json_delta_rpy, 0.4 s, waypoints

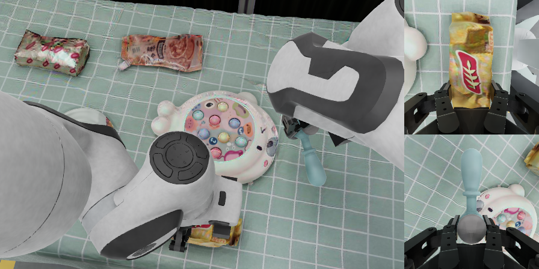R 474 -142 132, -1 21 -98, -54 82 18, 34. L 285 35 43, -1 2 -100, -100 -4 1, 52. Camera 115 -31 840, 40 8 -91, 19 -98 0

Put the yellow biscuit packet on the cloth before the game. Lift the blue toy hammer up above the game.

{"right": {"position": {"x": 0.1, "y": -0.5, "z": 0.0}, "grip": 0.00}, "left": {"position": {"x": 4.0, "y": -9.0, "z": -9.8}, "rotation": {"roll": -0.9, "pitch": -0.5, "yaw": 0.8}, "grip": 0.60}}
